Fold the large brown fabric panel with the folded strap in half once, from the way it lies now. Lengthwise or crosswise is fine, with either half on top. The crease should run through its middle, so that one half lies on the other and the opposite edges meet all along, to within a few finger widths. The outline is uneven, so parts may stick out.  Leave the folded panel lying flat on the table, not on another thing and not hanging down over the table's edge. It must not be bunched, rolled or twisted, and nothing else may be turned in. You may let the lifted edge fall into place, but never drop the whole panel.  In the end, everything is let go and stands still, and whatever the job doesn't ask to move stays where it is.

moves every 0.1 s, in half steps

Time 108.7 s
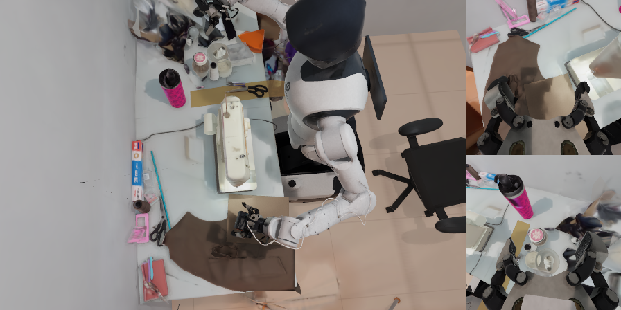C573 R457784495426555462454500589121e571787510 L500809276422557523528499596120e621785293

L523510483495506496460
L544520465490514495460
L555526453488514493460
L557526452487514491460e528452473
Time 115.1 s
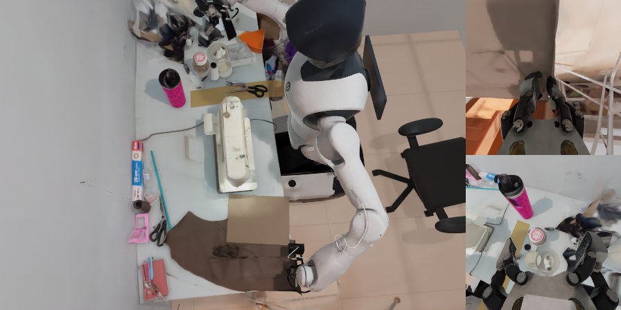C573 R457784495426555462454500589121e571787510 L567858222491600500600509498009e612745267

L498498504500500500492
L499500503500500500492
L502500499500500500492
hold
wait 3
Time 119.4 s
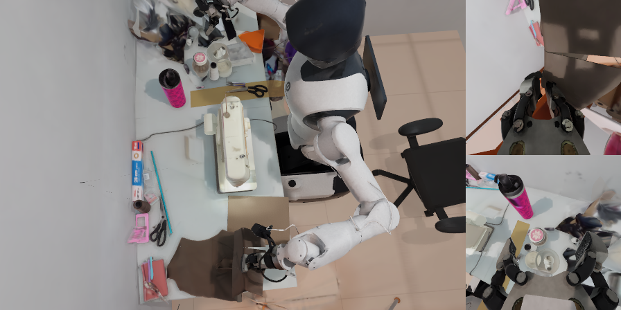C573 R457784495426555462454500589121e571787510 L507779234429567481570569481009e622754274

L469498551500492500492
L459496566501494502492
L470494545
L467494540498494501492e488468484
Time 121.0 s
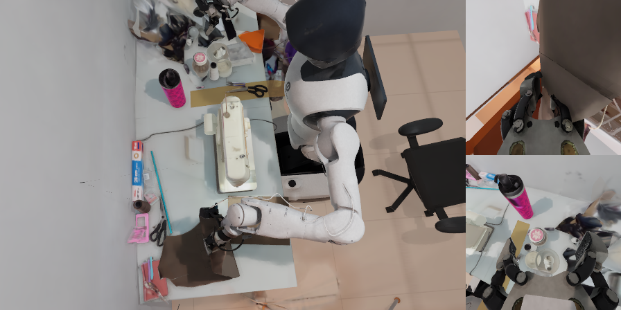C573 R457784495426555462454500589121e571787510 L474789246448573456576563516009e583732263

L478534474500492496492
L467546471501492494492
L479536478501494494492
L479536478501496497492
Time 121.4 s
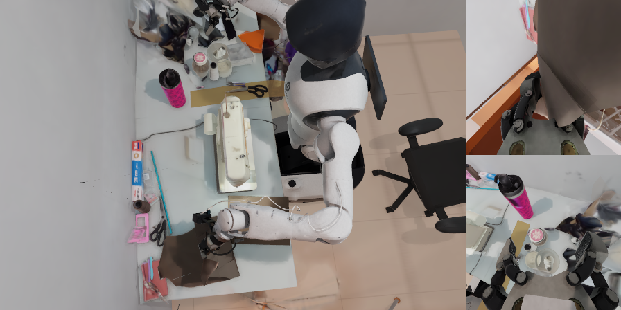C573 R457784495426555462454500589121e571787510 L468796242452575454577561519009e574729264

L469550474502498496492
L483540480
L482540479
L468548476502500499492
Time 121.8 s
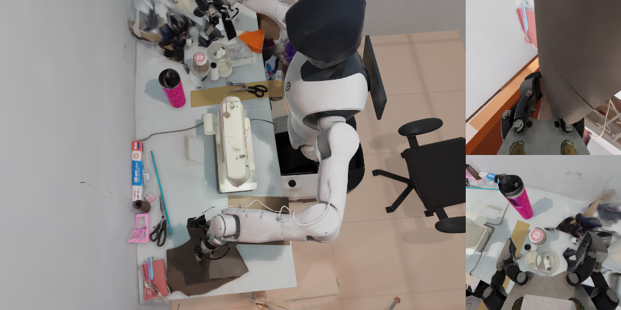C573 R457784495426555462454500589121e571787510 L462805239453576456578559520009e566729266

L475542480
L474538474
L462544470500502500492
L460548471
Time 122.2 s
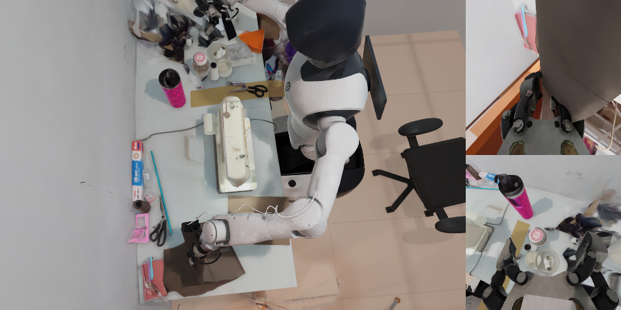C573 R457784495426555462454500589121e571787510 L455814235453577457578559519009e556730270

L478532474e454500525
L483526480499502503492e464498521
L476518477496504505492
L479520478496500505492
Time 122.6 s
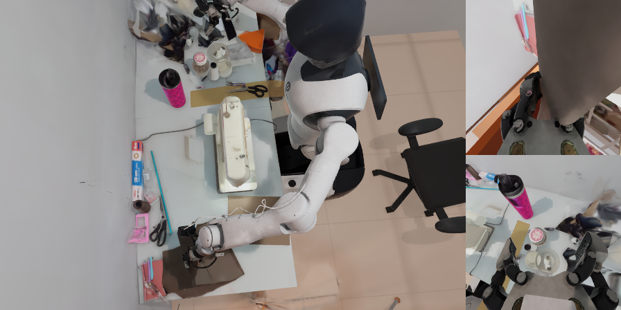C573 R457784495426555462454500589121e571787510 L450819232450576458578561517009e548732274

L486522485
L490516488499500503492
L489510490e479500516
L491508489498500504492e477496517
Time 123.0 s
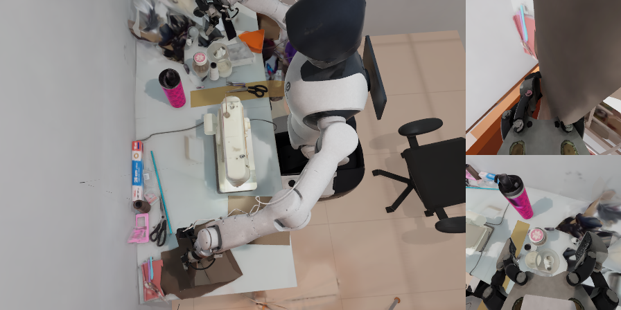C573 R457784495426555462454500589121e571787510 L448823230449575458577562518009e544734277

L490502488
L492502488
L492506491499502503492
L493506493
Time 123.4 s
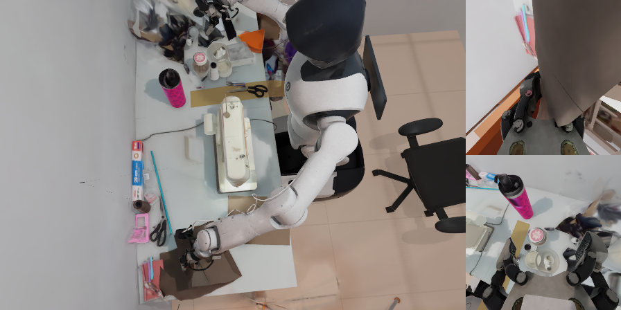C573 R457784495426555462454500589121e571787510 L446825229447574458576563516009e541735279

L497502492e488498510
L498500497e491494508
L497494495
L497492495
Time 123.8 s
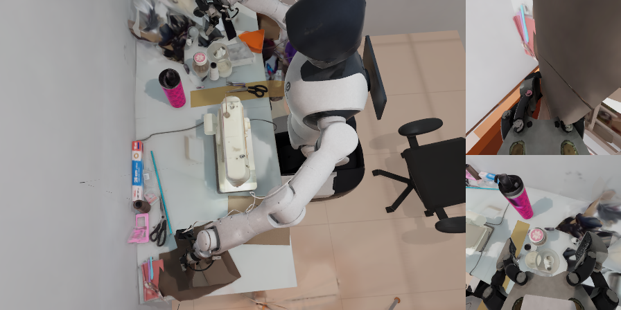C573 R457784495426555462454500589121e571787510 L446826229448574458576563516009e540735280

L497492495
L497494495
L498496497
hold
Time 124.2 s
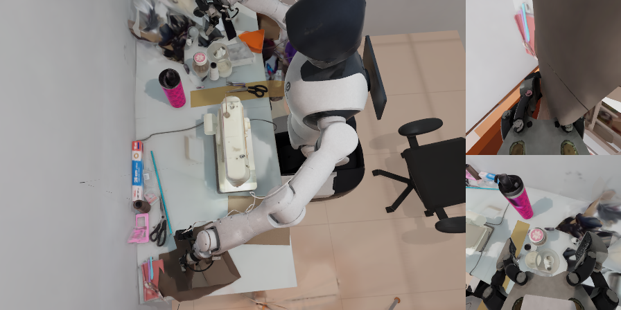C573 R457784495426555462454500589121e571787510 L446825228447574458576563516009e540735280

hold
hold
L500498500500500500522
L500498500500500500522
L500500500500500500517
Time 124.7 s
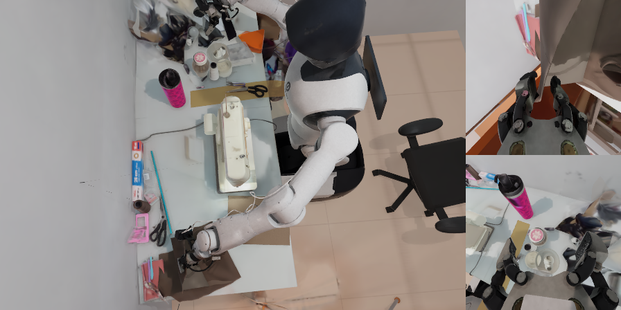C573 R457784495426555462454500589121e571787510 L446825228447574458576563516027e540735280

hold
hold
hold
hold
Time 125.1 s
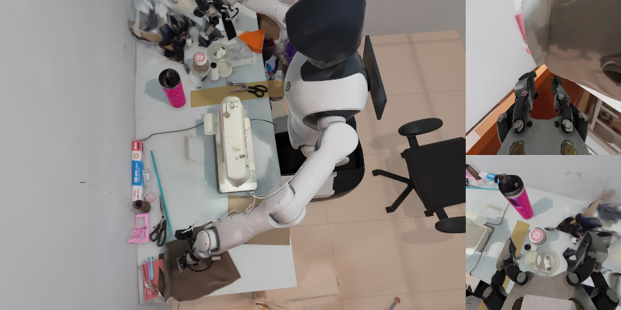C573 R457784495426555462454500589121e571787510 L446825228447574458576563516029e541734279

L526466519500500500540
L550430537500500500540
L554406546502500503540
L551404550503500501540
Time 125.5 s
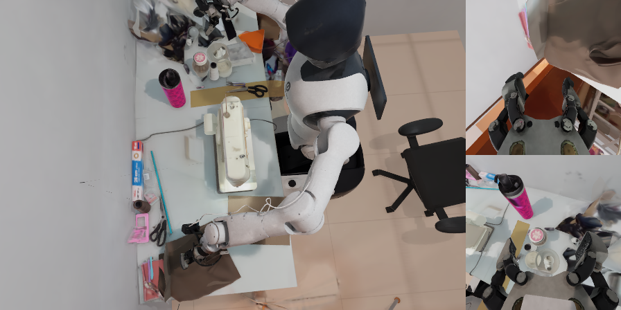C573 R457784495426555462454500589121e571787510 L456812234448574456576563515080e554723272

L552404545503500501540
L550400541502502503532
L549400535502502503517
L545396530502500503506
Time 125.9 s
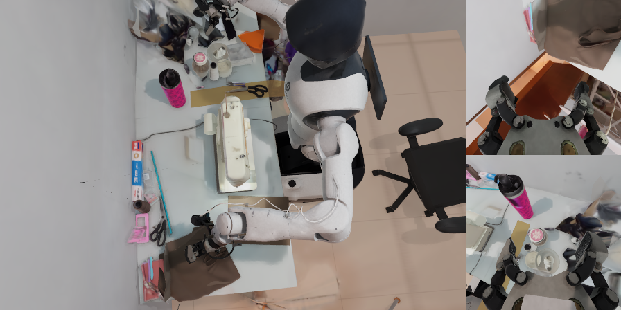C573 R457784495426555462454500589121e571787510 L468793241449574456577562515119e572719266

L522434519
L499474510
hold
hold
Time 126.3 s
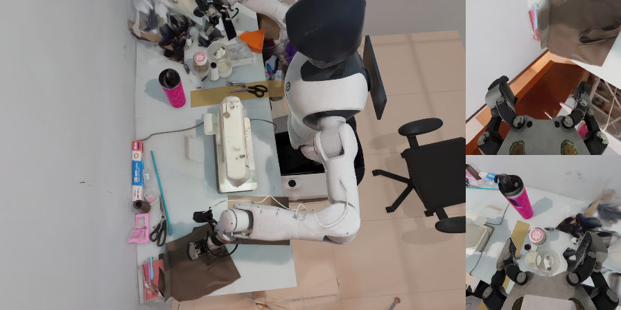C573 R457784495426555462454500589121e571787510 L469787243447573457576563516119e578721265

hold
hold
hold
hold
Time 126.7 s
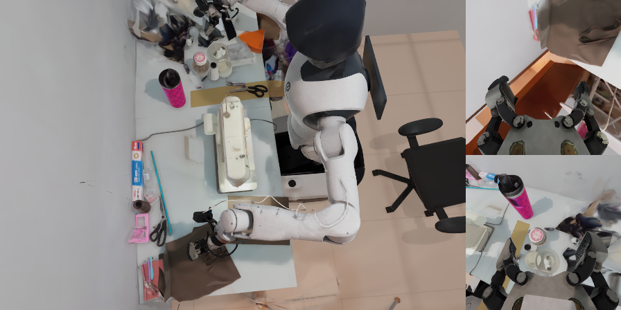C573 R457784495426555462454500589121e571787510 L469787243447573457576563516119e578721265

hold
hold
hold
hold
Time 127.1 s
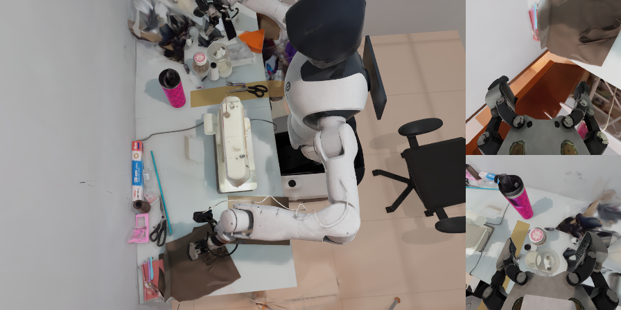C573 R457784495426555462454500589121e571787510 L469787243448574457576563516119e578721265

hold
hold
hold
hold
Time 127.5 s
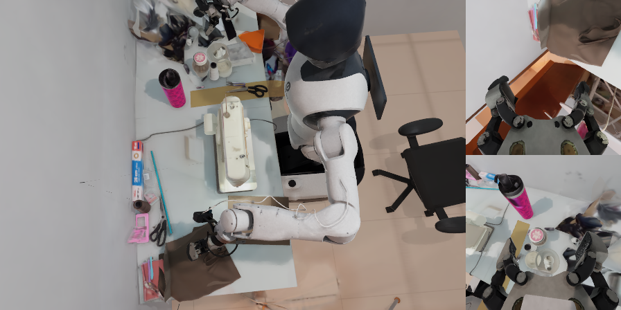C573 R457784495426555462454500589121e571787510 L469787243448574457576563516119e578721265

done
